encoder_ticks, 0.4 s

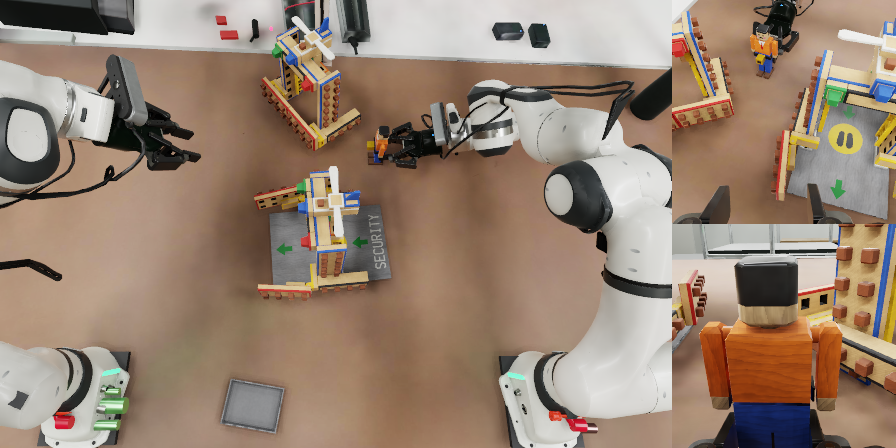R joints 7 53 4 -92 84 112 -145, 620 -177 55, -4 96 -28, 100 4 1, 48. L joints -20 -29 -3 -143 -46 135 73, 417 249 393, 21 -62 -75, -93 -36 4, 54. Camera -12 -4 1117, 35 -4 -93, 0 -100 4
2131,2652,2096,1001,3002,3322,404,48,1815,1722,2010,426,1521,3581,2874,54

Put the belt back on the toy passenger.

2128,2651,2095,1001,2996,3318,407,57,1815,1722,2010,426,1521,3581,2874,54
